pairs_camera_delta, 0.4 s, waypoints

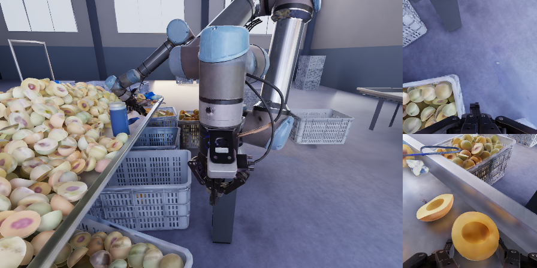R -405 -139 1367, 41 56 72, 74 26 -63, 63. L 29 138 416, -2 93 37, 86 21 -47, 0. Camera 804, 1 -93 -38

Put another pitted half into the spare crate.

R: position x=+9 y=-10 z=+7 rotation rx=+0.1 ry=-0.1 rz=+0.0 grip=-1 | L: position x=+0 y=+0 z=+0
